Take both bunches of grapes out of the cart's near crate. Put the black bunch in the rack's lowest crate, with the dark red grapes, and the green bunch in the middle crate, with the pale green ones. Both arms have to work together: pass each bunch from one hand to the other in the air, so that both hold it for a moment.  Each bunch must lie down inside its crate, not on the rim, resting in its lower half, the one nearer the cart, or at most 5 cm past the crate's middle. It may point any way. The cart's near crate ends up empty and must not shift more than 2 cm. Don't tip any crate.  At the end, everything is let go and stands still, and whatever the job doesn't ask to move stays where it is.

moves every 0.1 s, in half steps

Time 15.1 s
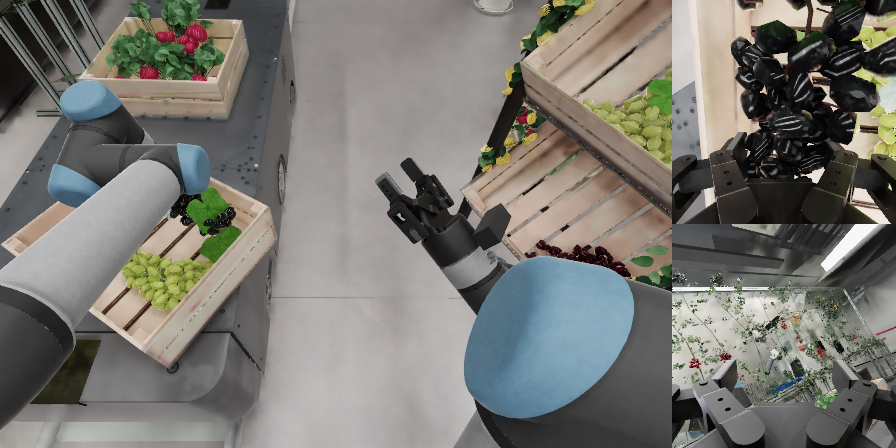C555 R520600349438456565551540576085 L409663385508598515453517413060

R455474504532476481500 L495452497
R455474504531478478500 L495452497
R455474504531478478500 L495452497
R455476504531478475500 L495452497
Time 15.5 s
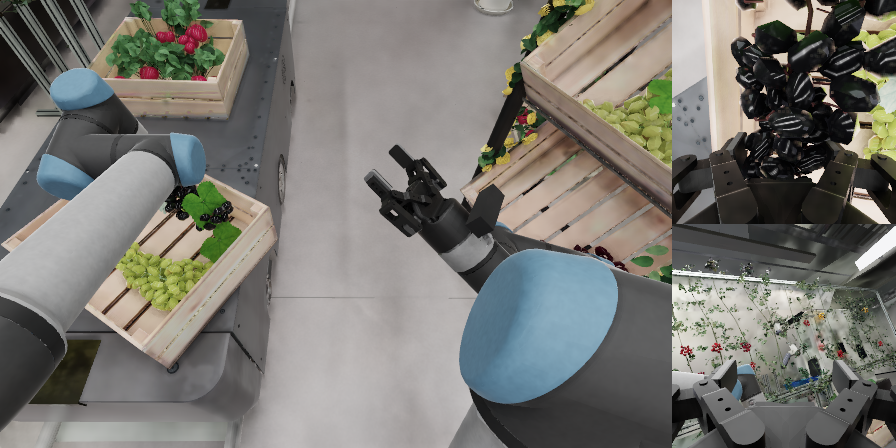C555 R515597350429454553547524585085 L409658384508598515453517413060

R455476504531480475500 L495452497
R455476504530480472500 L496452498
R455476504530482472500 L496452498
R455474504530482472500 L495452497
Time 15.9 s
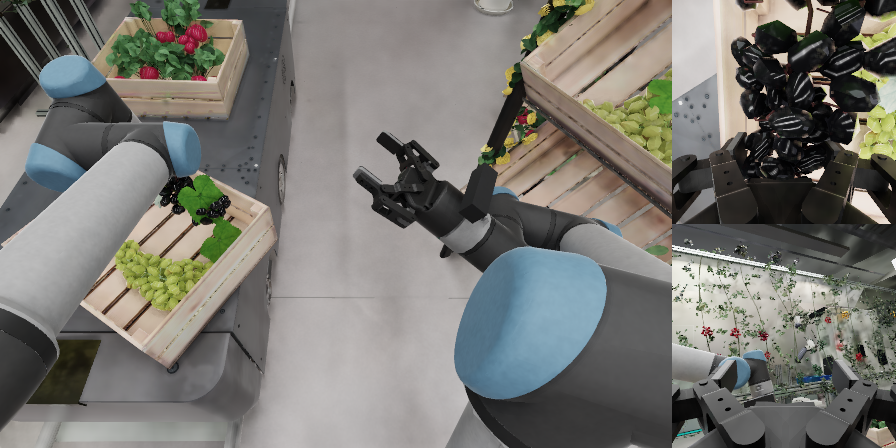C555 R511594350421456542542510590085 L409653384508598515453517413060

R455474504531482471500 L495452497
R465482502523486478500 L495462497
R474488503515490483500 L496474500
R484494501509494491500 L496484500
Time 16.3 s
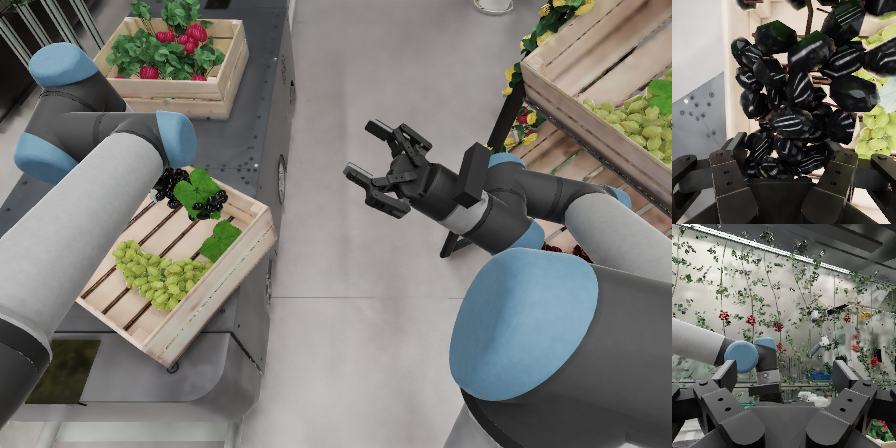C555 R506591351414461532536495593085 L409648384508598515453517413060

R491498500505496496500 L496490500
R494500499 L496494500
R496502500 L496496500
R496502500 L497496501
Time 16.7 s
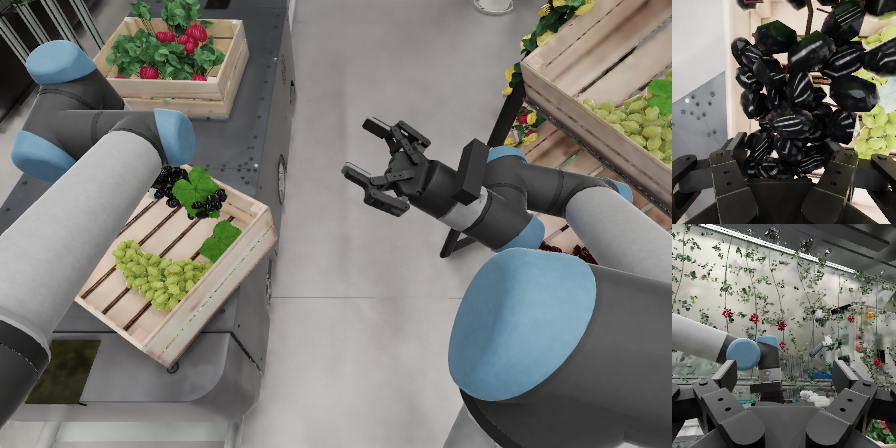C555 R505590351413462530535493593085 L408647384508598515453517413060

hold
hold
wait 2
L508500497498502499490
L529498492494504495490
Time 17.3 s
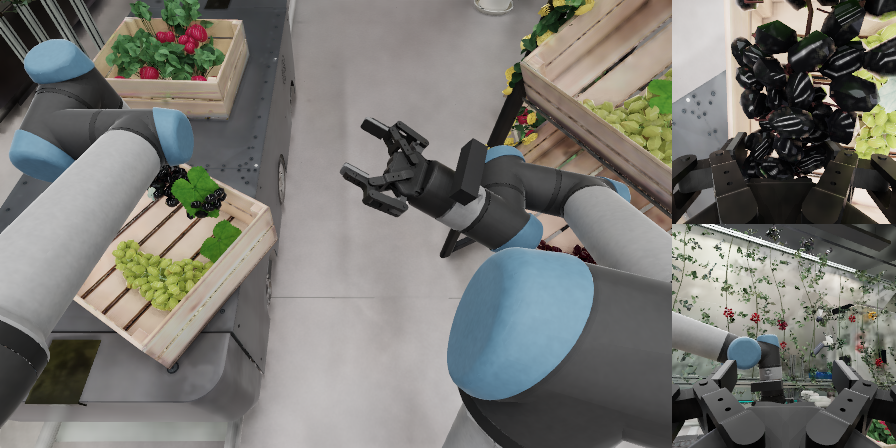C555 R505591351413462530535493593085 L408647384509598515454518413060

L559492485488510485490
L597484473478514473490
L636472462470520462490
L670458447461524453490
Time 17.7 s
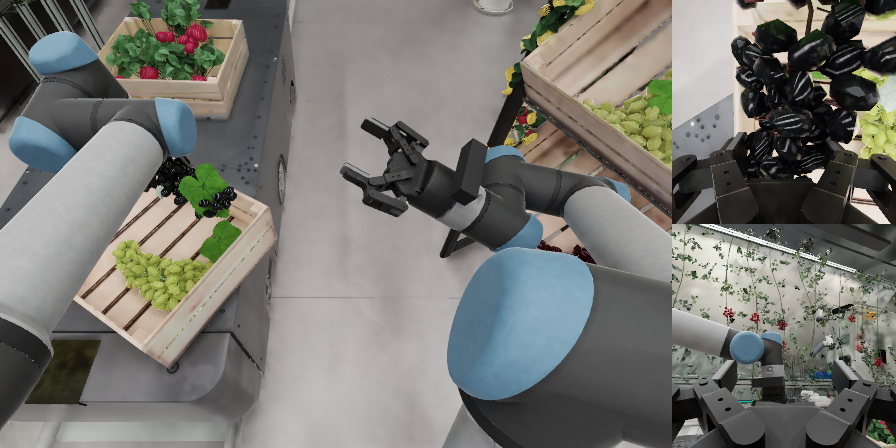C555 R505591351413462530535493593085 L418644381519598507451516414060

L697440434455524443490
L717420422449524438490
L729396412445522432490
L677414431456516446490
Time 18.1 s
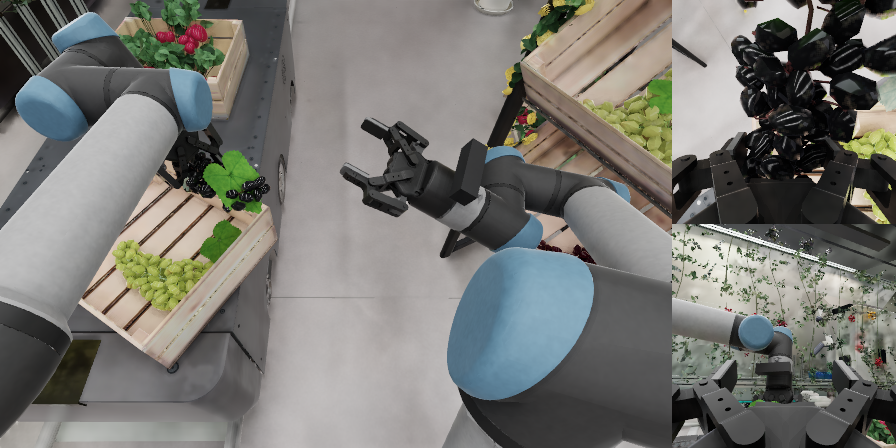C555 R505591351413462530535493593085 L439637374539591489446512416060

L678398429454512445490
L675382430454508445490
L683364427449506442490
L686348431447502442490
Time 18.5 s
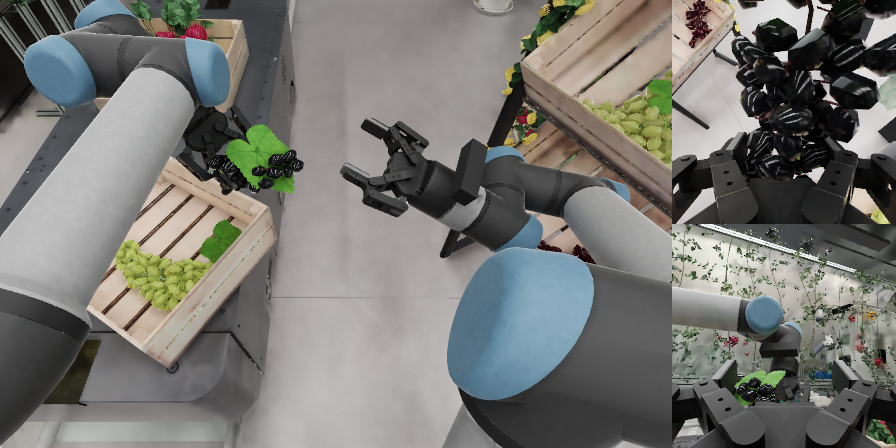C555 R505591351413462530535493593085 L463621363560573468445509417060

L675344439448498444490
L659350448450494448490
L634366461457492456490
L608390472464492464490
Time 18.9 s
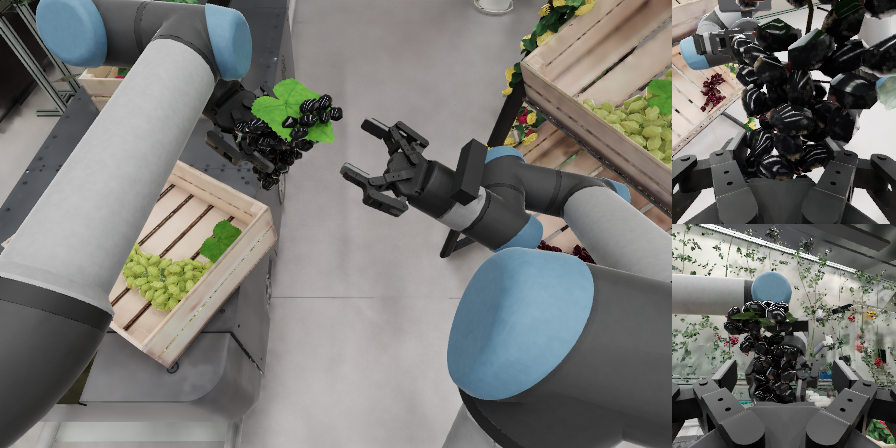C555 R505591351413462530535493593085 L482602357575550457448504415060

L579420482472494475490
L552450491483496485490
L531474496488498492490
L519490498493500496490
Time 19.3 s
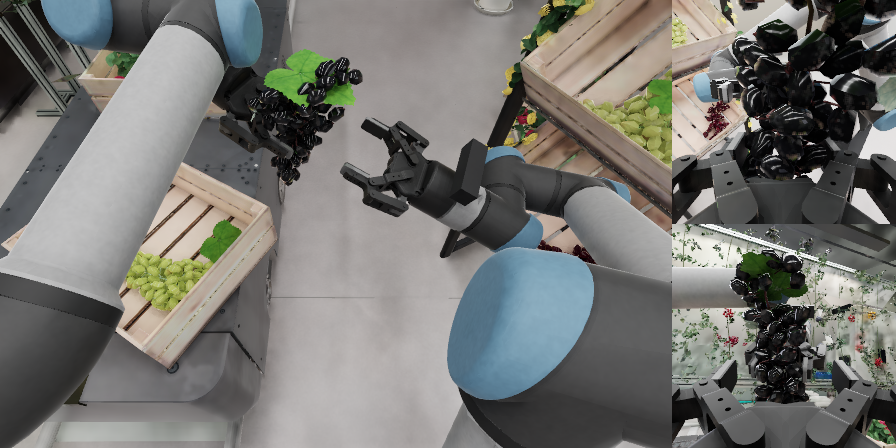C555 R505591351413462530535493593085 L489594355580540455450501413060

L512500499
L509504500
L508506502
L506508501
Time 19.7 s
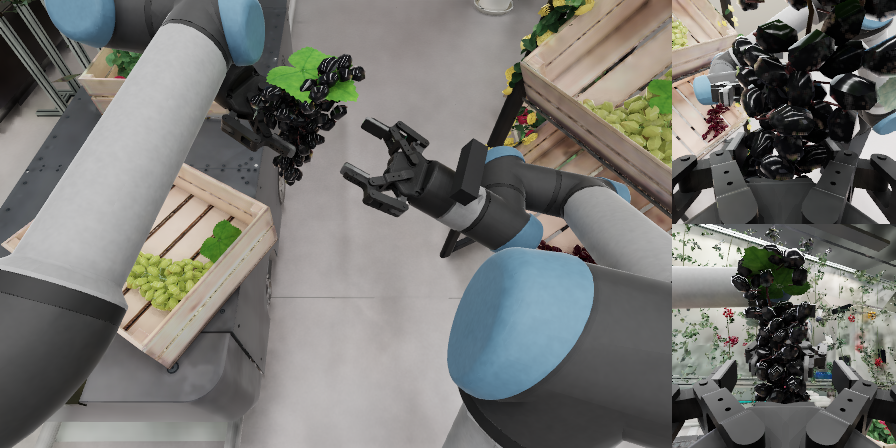C555 R505591351413462530535493593085 L489593355580539454450500413060

L504506500
L502504501
hold
hold
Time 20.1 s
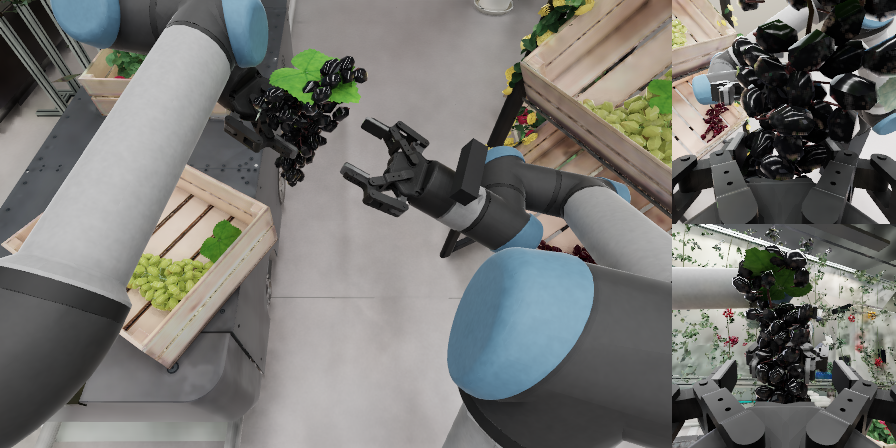C555 R505591351413462530535493593085 L490594355580539454450499413060

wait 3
R488496501
R479492503
R468488506
R461484507
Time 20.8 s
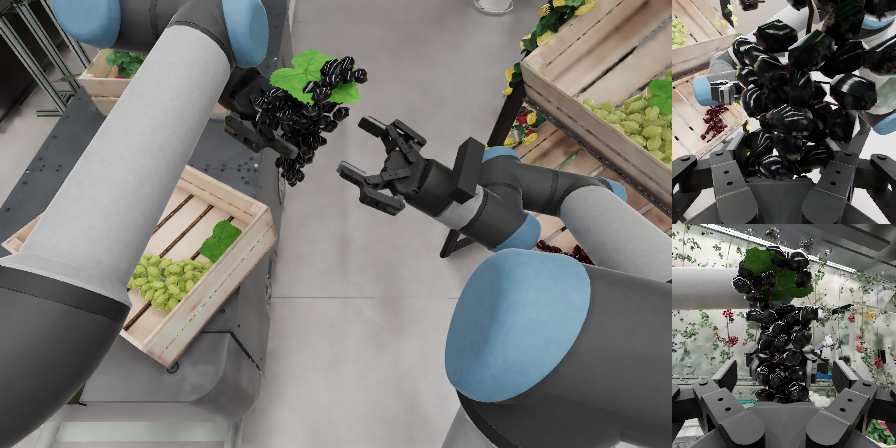C555 R503590351413462530535493593085 L490594355580539454450499413060

R455484509
R453484510
R453484510
R457486510
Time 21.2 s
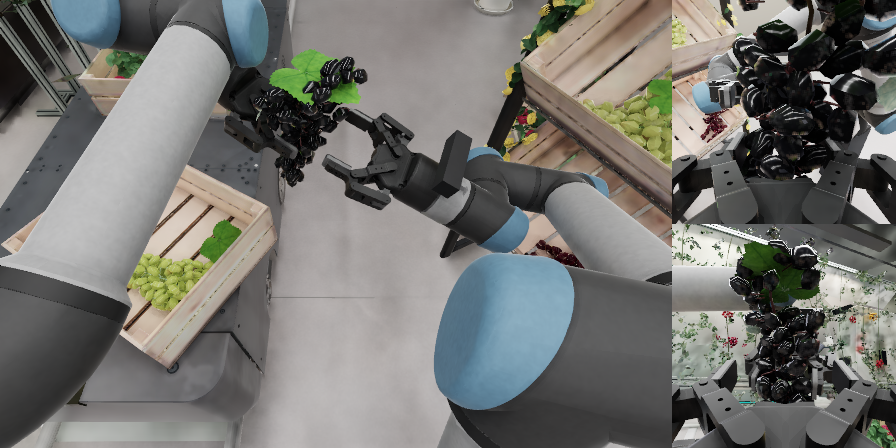C555 R498587352413462530535493593085 L490594355580539454450499413060

R461488511
R463490510
R465490511
R468492511
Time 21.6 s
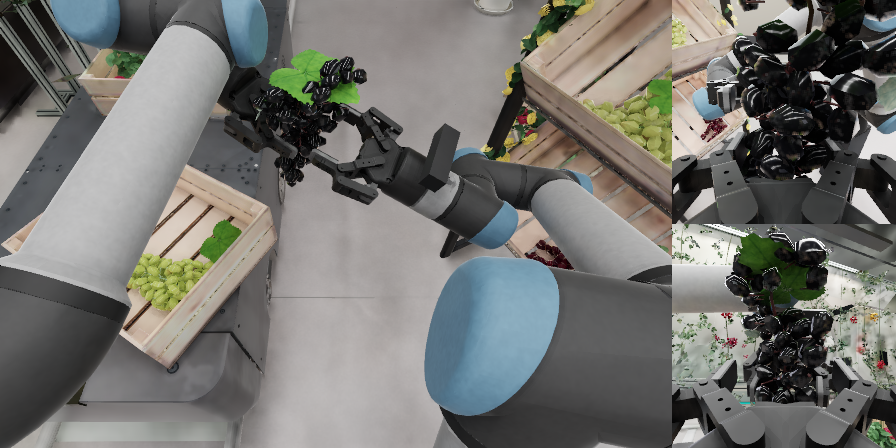C555 R495586352413462530535493593085 L490594355580539454450499413060

R470492510
R473494509
R475496510
R478496509
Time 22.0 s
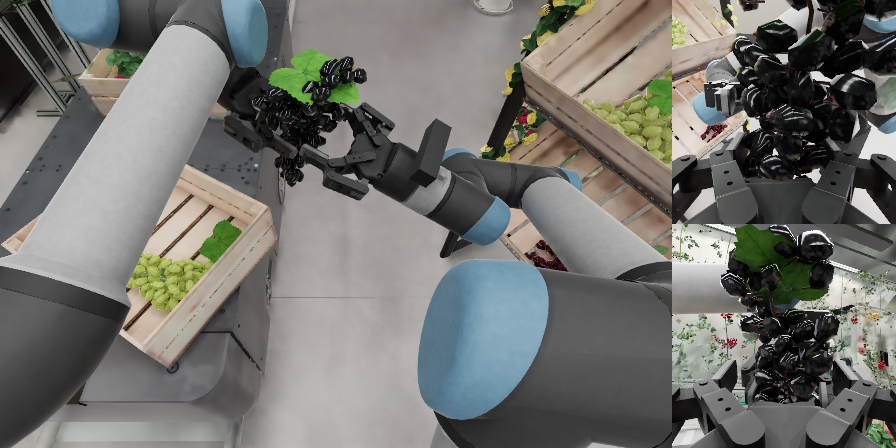C555 R491584353413462530535493593085 L490594355580539454450499413060

R478498507
R480498508
R483498507
R483498507
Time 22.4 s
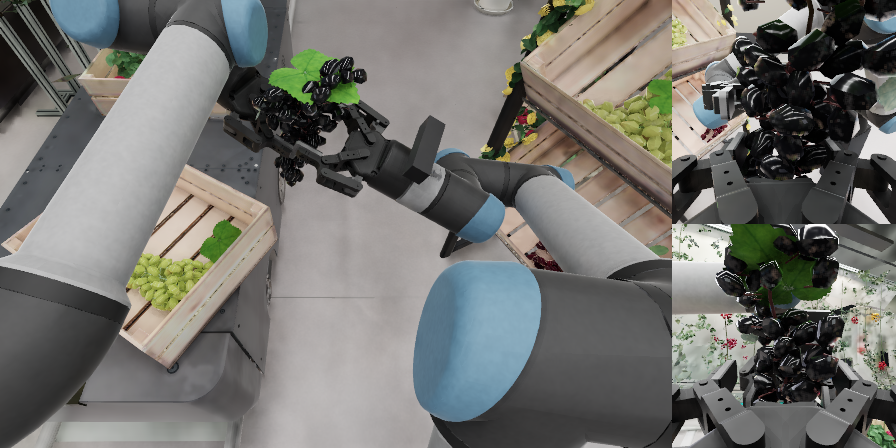C555 R489583354413461530535493593085 L490594355580539454450499413060

R486500506
R486500506
R488500505
R488500505
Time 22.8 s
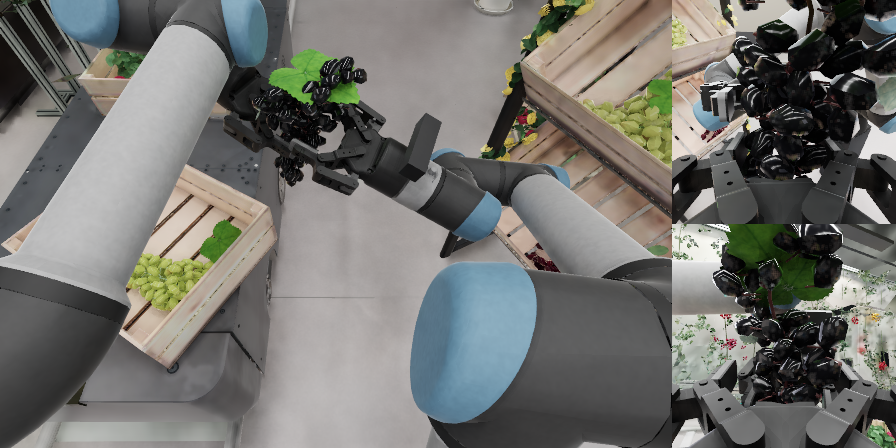C555 R488583354413461530535493593085 L490594355580539454450499413060

R488500505
R488502505
R488502505
R488502505
